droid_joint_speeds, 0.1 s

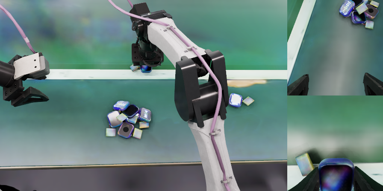R joints 19 146 128 -61 6 19, 513 -70 38, 22 -3 -98, 0 -100 3, 39. L joints 17 105 82 -69 38 94, 345 229 149, 15 -59 -79, -97 -25 0, 67. Camera -7 2 715, 50 -7 -86, -4 -100 6

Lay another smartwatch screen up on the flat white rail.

[0.00, 0.00, -0.02, 0.04, 0.00, -0.03, 0.63, 0.00, 0.01, 0.02, 0.00, 0.00, -0.01, 0.24]
